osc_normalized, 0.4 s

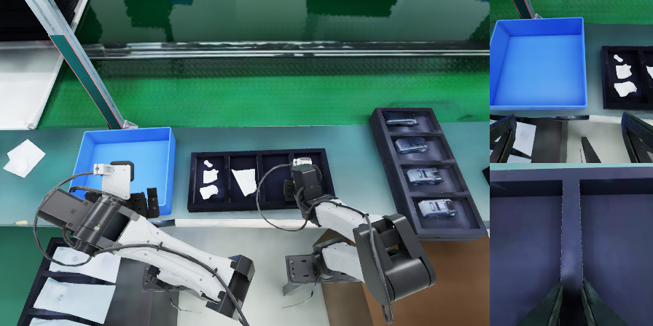R 276 -163 25, 69 0 -72, -1 -100 0, 16. L 148 285 257, 71 6 -70, 5 -100 -4, 98. Camera -127 36 859, 50 -3 -86, -5 -100 1

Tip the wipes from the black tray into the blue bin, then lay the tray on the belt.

[0.059, 0.014, 0.354, 0.061, -0.024, 0.039, 1.00, 0.000, 0.000, 0.000, 0.000, 0.000, 0.000, -1.00]
